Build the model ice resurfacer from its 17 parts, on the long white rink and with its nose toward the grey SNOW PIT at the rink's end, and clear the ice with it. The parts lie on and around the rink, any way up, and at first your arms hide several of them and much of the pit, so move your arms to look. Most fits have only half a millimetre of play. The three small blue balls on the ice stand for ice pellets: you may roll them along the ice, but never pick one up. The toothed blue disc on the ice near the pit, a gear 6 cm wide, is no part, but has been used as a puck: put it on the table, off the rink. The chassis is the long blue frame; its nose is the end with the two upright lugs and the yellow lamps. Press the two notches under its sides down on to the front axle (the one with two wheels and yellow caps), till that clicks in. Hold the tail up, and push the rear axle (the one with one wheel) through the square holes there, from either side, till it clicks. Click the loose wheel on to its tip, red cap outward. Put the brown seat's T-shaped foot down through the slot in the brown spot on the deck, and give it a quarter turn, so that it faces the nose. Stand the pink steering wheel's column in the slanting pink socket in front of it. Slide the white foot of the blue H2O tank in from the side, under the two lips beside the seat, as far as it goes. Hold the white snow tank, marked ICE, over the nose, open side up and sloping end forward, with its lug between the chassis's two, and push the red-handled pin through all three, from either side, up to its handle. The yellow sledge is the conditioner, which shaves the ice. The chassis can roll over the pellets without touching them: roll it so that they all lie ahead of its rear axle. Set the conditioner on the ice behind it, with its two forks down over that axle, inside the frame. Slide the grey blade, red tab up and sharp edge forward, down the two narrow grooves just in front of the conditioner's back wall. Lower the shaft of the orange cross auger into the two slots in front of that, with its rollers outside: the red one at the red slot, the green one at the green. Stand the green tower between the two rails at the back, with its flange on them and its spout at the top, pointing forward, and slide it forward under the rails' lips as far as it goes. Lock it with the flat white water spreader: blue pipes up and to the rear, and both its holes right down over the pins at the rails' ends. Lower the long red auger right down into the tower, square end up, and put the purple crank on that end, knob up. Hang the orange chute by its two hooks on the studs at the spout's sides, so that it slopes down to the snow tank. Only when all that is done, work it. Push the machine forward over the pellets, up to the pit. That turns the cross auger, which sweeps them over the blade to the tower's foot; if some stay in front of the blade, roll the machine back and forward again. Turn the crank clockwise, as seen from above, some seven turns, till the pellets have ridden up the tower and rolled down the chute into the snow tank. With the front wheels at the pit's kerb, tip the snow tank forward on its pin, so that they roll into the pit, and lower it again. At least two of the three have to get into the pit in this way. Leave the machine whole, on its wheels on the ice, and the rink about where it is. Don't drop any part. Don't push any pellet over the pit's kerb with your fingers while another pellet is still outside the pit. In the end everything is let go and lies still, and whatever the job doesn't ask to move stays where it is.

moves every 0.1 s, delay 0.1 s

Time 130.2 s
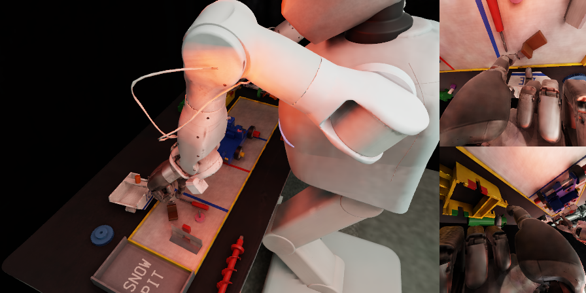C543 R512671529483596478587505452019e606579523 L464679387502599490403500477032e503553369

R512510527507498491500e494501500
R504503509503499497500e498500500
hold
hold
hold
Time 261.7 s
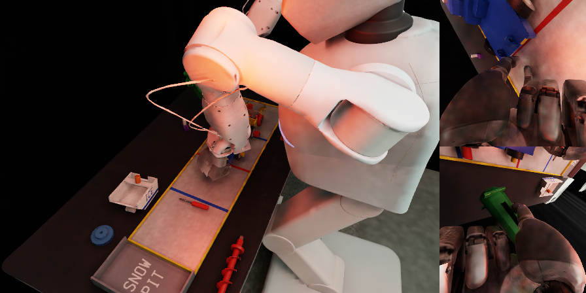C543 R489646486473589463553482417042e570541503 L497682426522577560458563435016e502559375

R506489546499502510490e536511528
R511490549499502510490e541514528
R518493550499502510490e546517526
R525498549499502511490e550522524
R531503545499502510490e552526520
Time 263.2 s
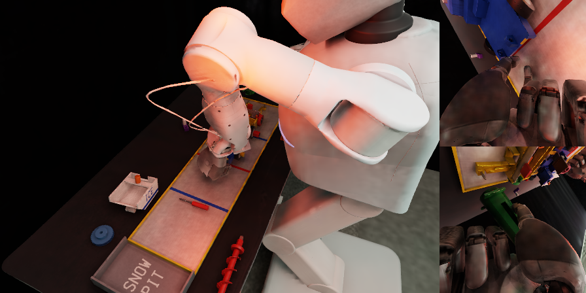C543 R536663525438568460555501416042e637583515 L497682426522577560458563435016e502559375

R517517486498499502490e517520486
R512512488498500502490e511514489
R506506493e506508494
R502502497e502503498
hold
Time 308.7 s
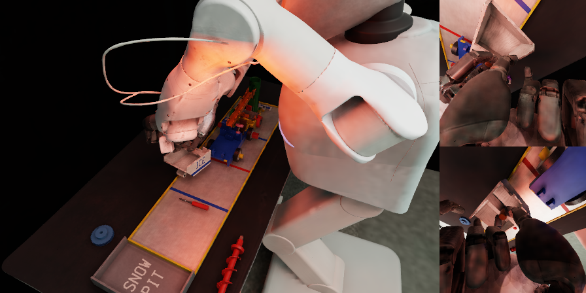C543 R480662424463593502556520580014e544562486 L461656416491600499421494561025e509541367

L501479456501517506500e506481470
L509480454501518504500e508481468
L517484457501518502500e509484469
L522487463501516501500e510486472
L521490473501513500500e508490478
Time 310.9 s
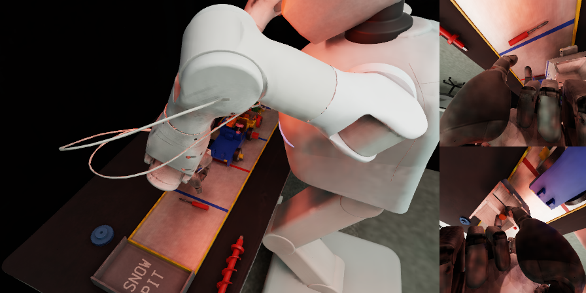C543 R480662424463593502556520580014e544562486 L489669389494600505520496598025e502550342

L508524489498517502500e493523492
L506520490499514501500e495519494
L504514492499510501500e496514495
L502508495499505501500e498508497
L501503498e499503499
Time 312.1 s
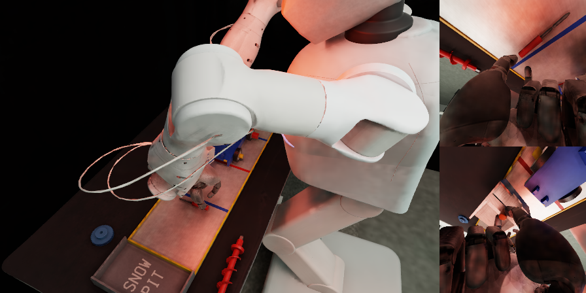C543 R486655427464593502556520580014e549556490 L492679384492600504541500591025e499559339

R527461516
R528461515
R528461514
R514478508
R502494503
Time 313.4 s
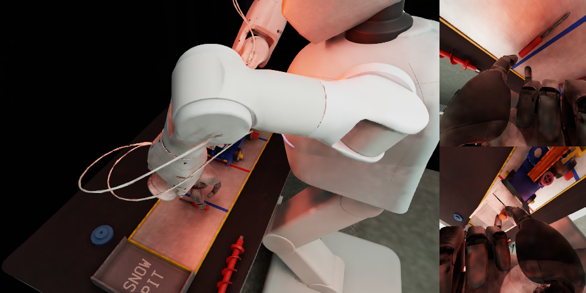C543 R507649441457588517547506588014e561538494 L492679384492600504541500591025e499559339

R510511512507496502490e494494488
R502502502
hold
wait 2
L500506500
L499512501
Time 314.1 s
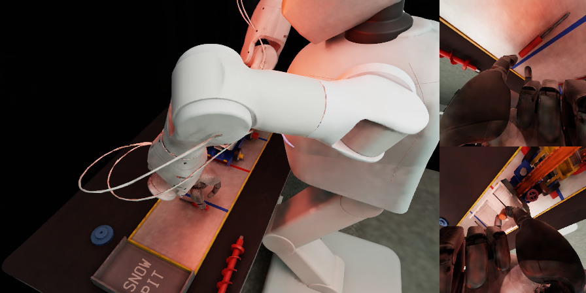C543 R509652444454586521544501590014e558536488 L492679384492600504541500591025e499560339

L500513501
L500511501
L500510501e499512494
L500510501e499512493
L500509500
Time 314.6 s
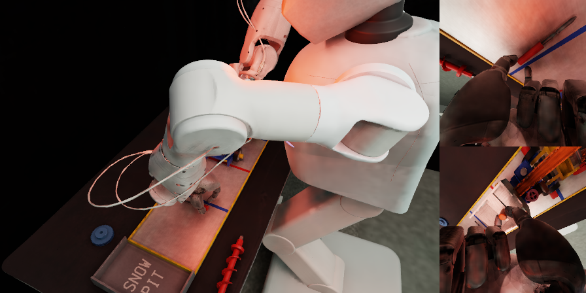C543 R509652444454586521544501590014e558536488 L491686385492600504541500591025e498566339

L500506500
L500502500500500501490
L500501501500500501490
L500501501501500500493
hold
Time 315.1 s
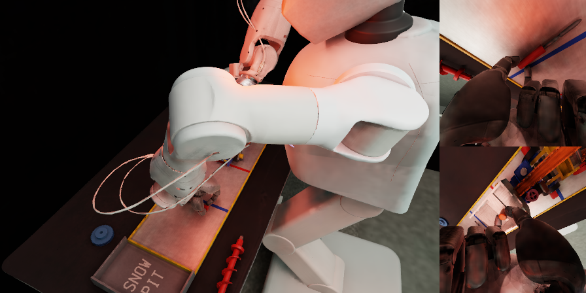C543 R509652444454586521544501590014e558536488 L491688385491600504541500591015e497568339

L500500500500500500486
L500500500500500500487
L500500500500500500491
L500500500500500500491
L500501500500500500491
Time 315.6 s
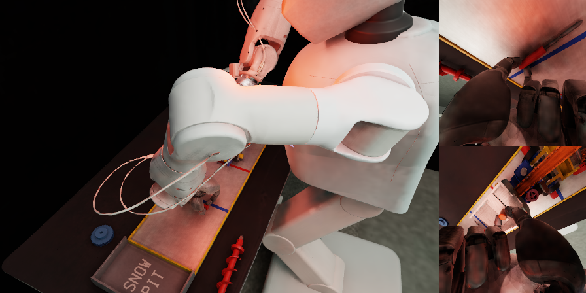C543 R509652444454586521544501590014e558536488 L491688385491600504541500591011e498567339

L500486500
L500470500
L498480500
L498495500
hold
hold
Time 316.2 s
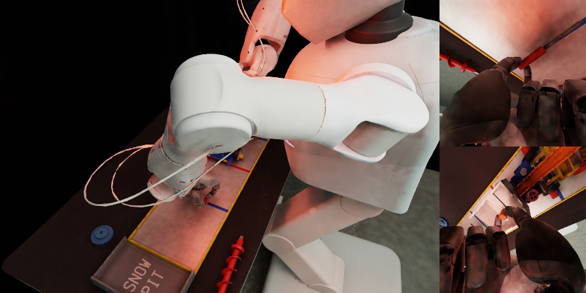C543 R509652444454586521544501590014e558536488 L491680385491599504541500591011e499562337

L500500501e500501501
L498500503500497500491e500501501
L495500505500494500491e499501502
L492500508500492500491e499502502
L489500510500489500491e499502503
L487500512500487500491e499502504
L485500513499485500491e499503504
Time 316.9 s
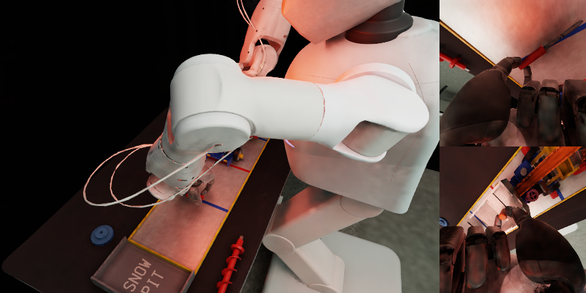C543 R509652444454586521544501590014e558536488 L486680389491600502524500597011e498563338

L483500513499482499491e499503504
L482500514499480498491e499503505
L482500514499480498491e499503505
L481500513499479497491e499503505
L481499512498477496491e499503506
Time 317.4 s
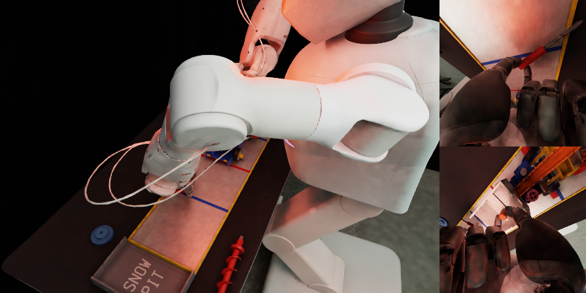C543 R509652444454586521544501590014e558536488 L476680397495600497486502599011e498564341

L482499512498476495491e499503506
L484500512498476494491e499504506
L486500511498476493491e499504506
L488500510498476491491e499504506
L490500509498476490491e499504507
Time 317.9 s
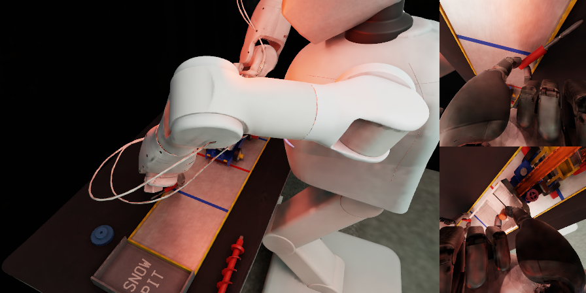C543 R509652444454586521544501590014e558536488 L468680402508599494447509584011e497566343

L494500510498476489491e499504507
L497500511498477487491e499504507
L500499512499478486491e499505507
L502498513499479485491e499504506
L504497514499480484491e499504506
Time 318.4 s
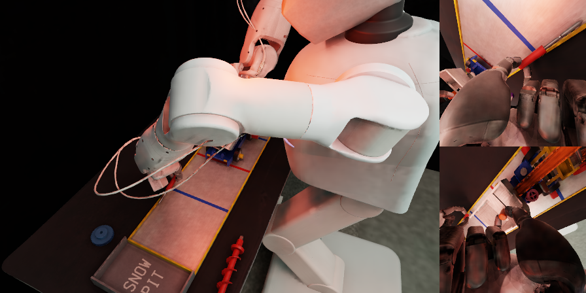C543 R509652444454586521544501590014e558536488 L466679408534594500420528553011e496568347

L507495515500481484491e499504506
L509494516501483484491e499503506
L510493517501485483491e499504506
L510492518502486483491e499504506
L510490519503487484491e500504505
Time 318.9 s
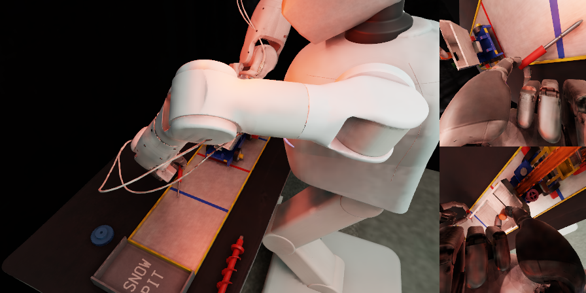C543 R509652444454586521544501590014e558536488 L470676416559579517420554526011e496570350

L510489519503489485491e500503505
L509489518503490485491e500503505
L509489517503491486491e500503504
L508489515503493488491e500503503
L506489514503494489491e500502503
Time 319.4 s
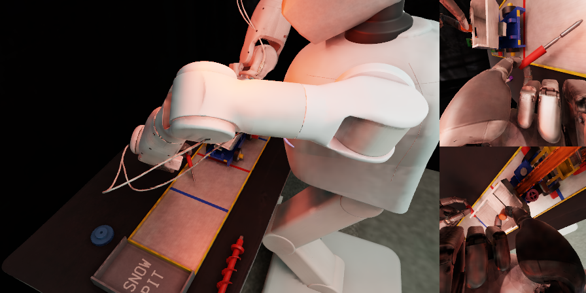C543 R509652444454586521544501590014e558536488 L476669427574557536436575515011e496572352

L505490512503495491491e500502503
L504492509502497493491e500501502
L503495507502498495491e500501502
L502497504501499497491e500501501
L501499501e500500500
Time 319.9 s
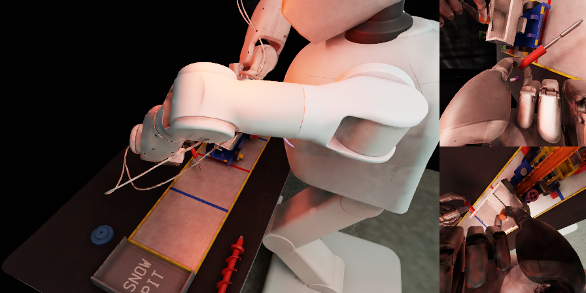C543 R509652444454586521544501590014e558536488 L477666431578546542444582514011e496573354

hold
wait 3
L498501503500498500491e500501501
L494504510499492498491e500505503
L489509517497485495491e500510506
L488513521495480492491e500514509
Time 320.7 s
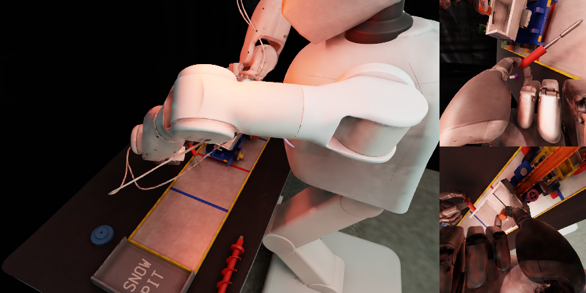C543 R509652444454586521544501590014e558536488 L475667434575544549446583508011e496575355

L490515521493477489491e501515510
L493517520493476485491e501516510
L498516517493477483491e502517510
L503514514493481483491e502515509
L505511511495486485491e502512507
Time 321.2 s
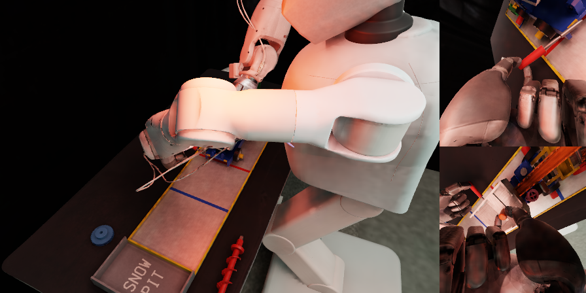C543 R509652444454586521544501590014e558536488 L471675445559535573472594478011e496582360

L505507506497491491491e501507504
L502502502499497497491e500502501
hold
hold
hold
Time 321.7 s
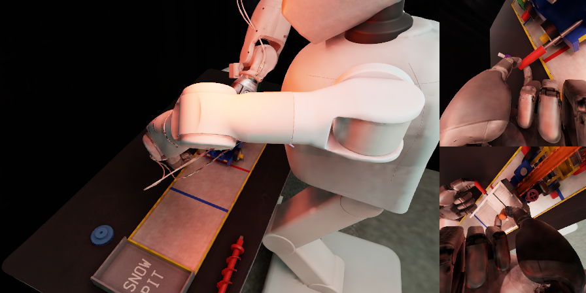C543 R509652444454586521544501590014e558536488 L473677447555531578486595472011e497585361

hold
R500501499499500501490
R500503499498499501490
R500503500498499500490
R500503500
R500504500498500501490e496500495
R500504500e496500494
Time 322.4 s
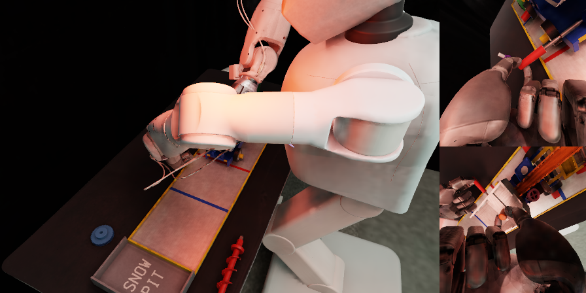C543 R509653444453587518543505590014e557537489 L473677447555531578486595472011e497585361

R501503500
R501503500
R500502500
R500501500
R501500499500500499490
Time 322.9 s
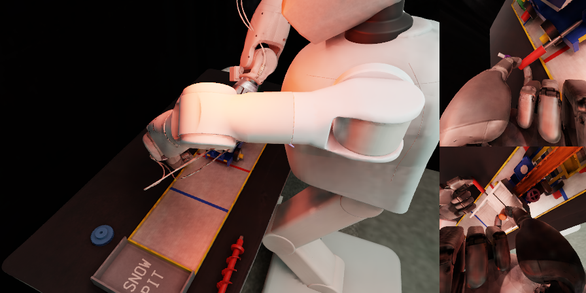C543 R509654444453587518543505590014e556537488 L473677447555531578486595472011e497585361

R500500500499500497490
R498501501498500496490
R497501501497500496490
R497500501497500496490e497498494
R497500501498500496490e496498493
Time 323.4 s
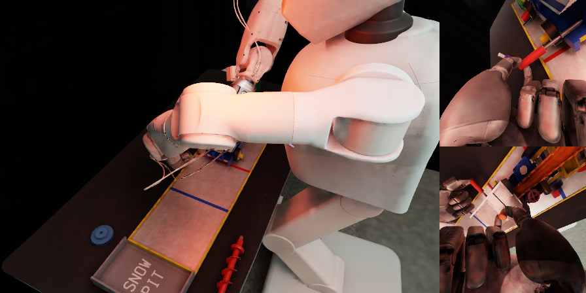C543 R509655445459590515544505590014e556538488 L473677447555531578486595472011e497585361

hold
R499501500498500498490
R498501501498500497490
R497501501498500496490
R497501501498500496490
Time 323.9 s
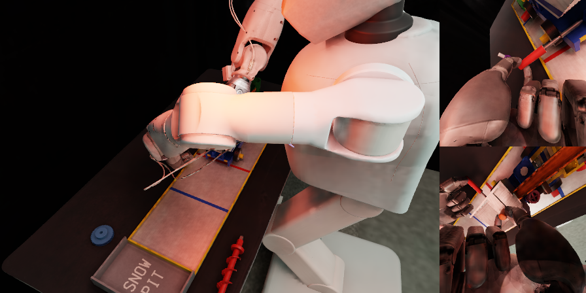C543 R507655445465593512544504590014e555538487 L473677447555531578486595472011e497585361

R498500500498500497490
R499501500
R499503500
R500504500
R500504500
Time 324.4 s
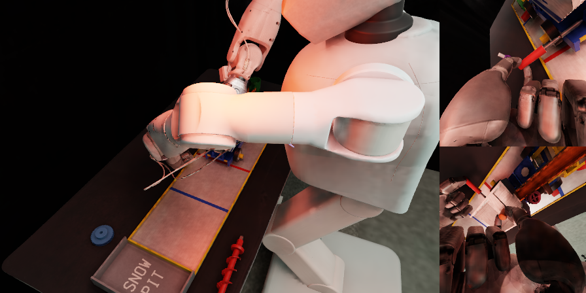C543 R507656446468594511544505590014e554539487 L473677447555531578486595472011e497585361

R500504500
R500503500
R500503500
R500503500
R500503500
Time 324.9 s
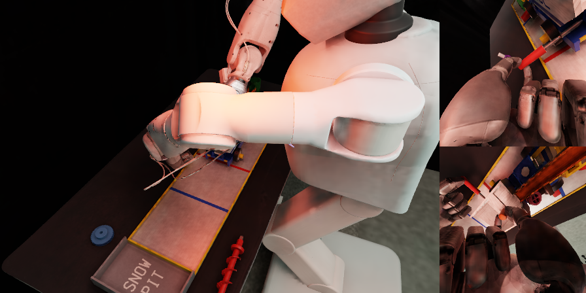C543 R507657446468594511544505590014e553540487 L473677447555531578486595472011e497585361

R499503500
hold
R500500500
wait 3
L501501499502500498491
L503501499504501496491
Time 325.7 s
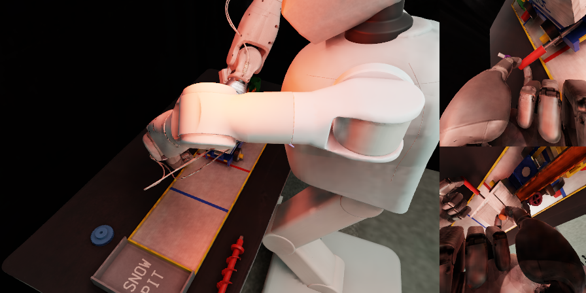C543 R506658446467594511544505590013e553541487 L473677447555529578487596474011e497586361

L502501499503501497491
L502500499
L502500498e500493505
L502500498e500492506
L503499499
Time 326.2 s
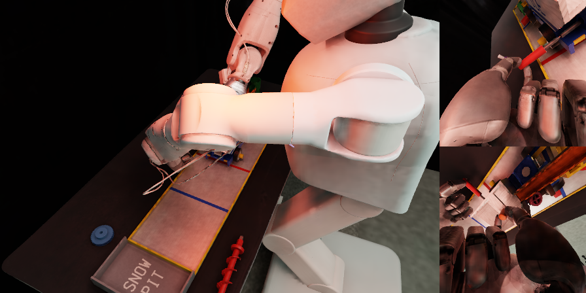C543 R506658446467594511544505590013e553541487 L474677446557526578489597476011e497586362

L503500499
L503501499
L504501498
L504500498
L503500498e500493505
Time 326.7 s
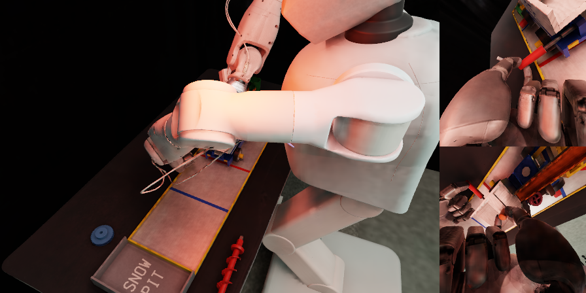C543 R506658445467594511544505590013e553541487 L476677446557526578489597476011e497584362

L503500498e500493506
L504500498
L503500499
L500500500
hold
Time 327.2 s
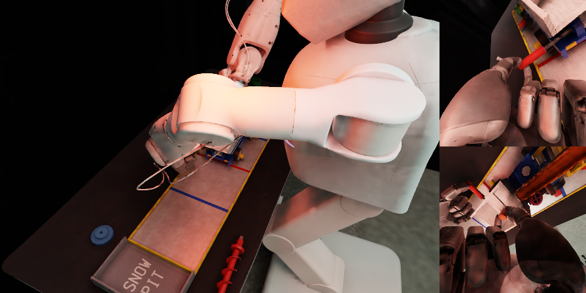C543 R507658445468594510544505590013e553541487 L477677445556526578489597476011e497583363

hold
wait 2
R500500500500500500517
R500500500500500500517
R499500501500500500513
R500500500
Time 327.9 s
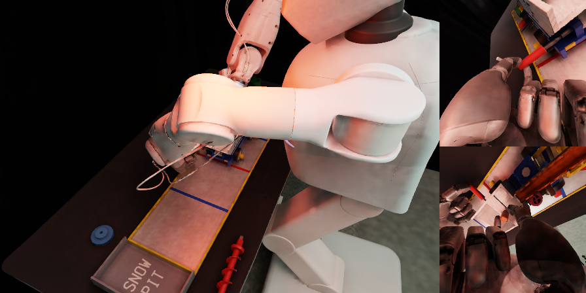C543 R506658446467594511544505590025e553540487 L477677445557526578489597476011e497583363

hold
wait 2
R505486498
R510472496
R511465485500500500492
R512462475500500500492
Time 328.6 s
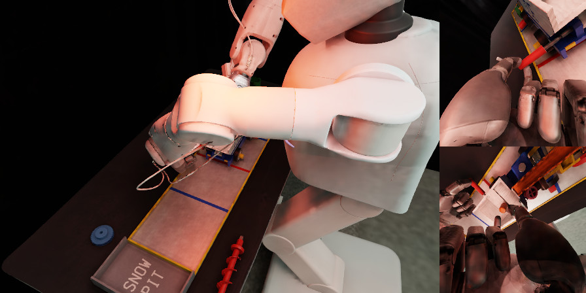C543 R510648442468594510544505590024e559533486 L477677445557526578489597476011e497583363

R512461472501500501487
R512461471501500501491
R513461471500500500488
R513462471500500500491e524486505
R506479484e513497509
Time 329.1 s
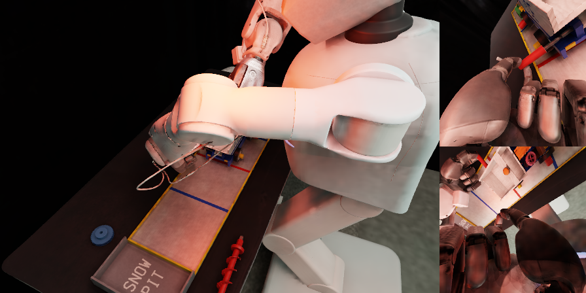C543 R517630428468594511544505590000e569521482 L477677445557526578489597476011e497583363

R501494497
hold
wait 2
R496501498501501500500e496499495
R489503492504504501500e489499485
R489503490504505501500e488499484
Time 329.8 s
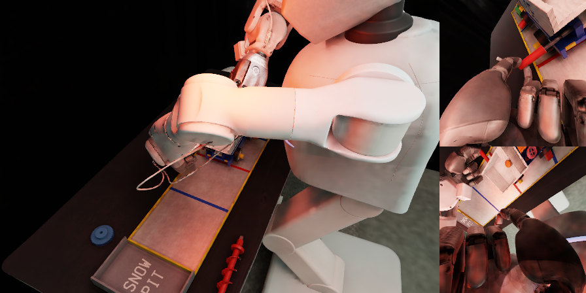C543 R515627424467593514547503588000e570520482 L477677445557526578489597476011e497583363

R495502495502502500500e494500492
hold
hold
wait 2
R500504500502499499500e496502499
R499514501506497497500e487509498
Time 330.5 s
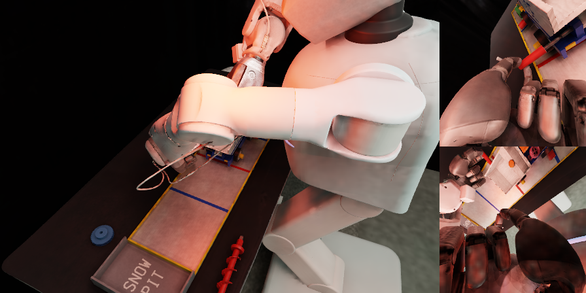C543 R514628423468593517548500588000e565522479 L477677445557526578489597476011e497583363

R498527502510494495500e475518497
R497538502514492493500e465529496
R498545501517491491500e460538494
R500549498518490490500e459546491
R501549493517491491500e462553488
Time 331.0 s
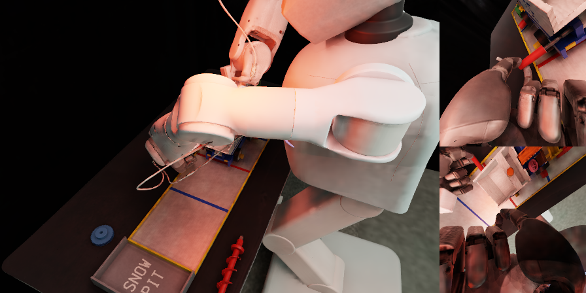C543 R512648424476589539532469590000e550538475 L477677445557526578489597476011e497583363

R504547489515494492500e467557487
R507543485514496492500e473557485
R509536483512498493500e480554484
R511529483509499494500e488546486
R511521486506500495500e493534488
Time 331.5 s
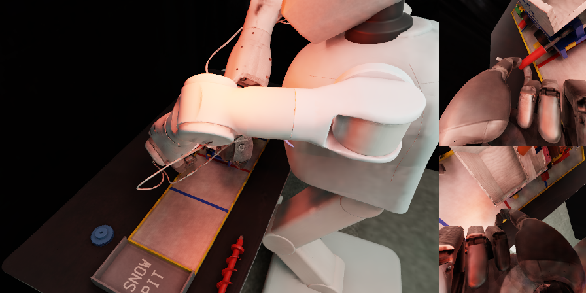C543 R515669417484579559521444581000e537563469 L477677445557526578489597476011e497583363

R507512491503501497500e497520493
R503504497e499507498
hold
hold
hold
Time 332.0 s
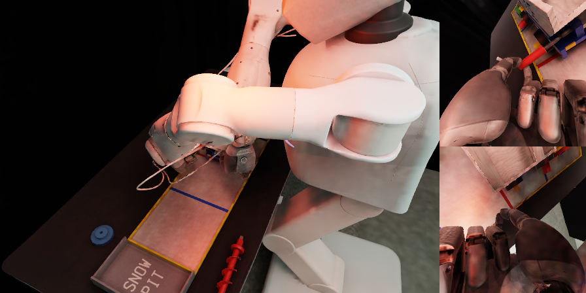C543 R517672415486578561520442579000e535573466 L477677445557526578489597476011e497583363

hold
R495513511504501501500e499509499
R489536530511504504500e499525496
R491539533512504504500e500528496
R497519515505501502500e500514498
R500504503
hold
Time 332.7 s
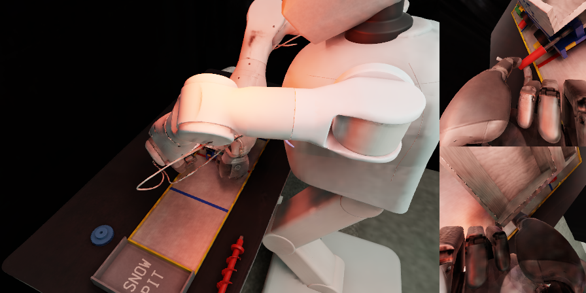C543 R514684425485569571526433570000e535580465 L477677445557526578489597476011e497583363

hold
hold
R499500500 L501500499
R498500501 L503500499
R497500502 L504500499
R497500502e499494494 L504500498
